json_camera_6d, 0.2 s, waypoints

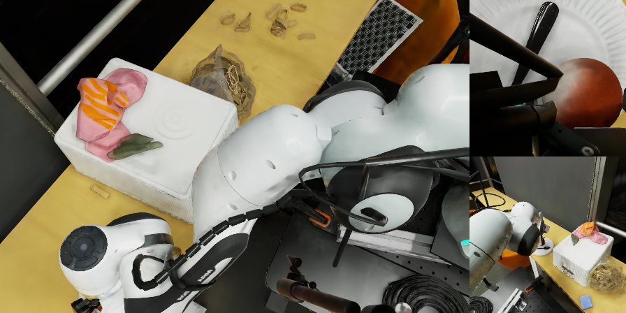R -277 312 854, -16 51 84, -69 56 -47, 88. Camera 945, 0 -41 -91
{"arm": {"position": [-0.277, 0.312, 0.854], "rotation": [0.708, 0.654, -0.266, -0.688, 0.556, -0.467], "gripper": 0.088}}

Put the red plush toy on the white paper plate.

{"arm": {"position": [-0.276, 0.311, 0.851], "rotation": [0.709, 0.653, -0.267, -0.687, 0.556, -0.468], "gripper": 0.088}}
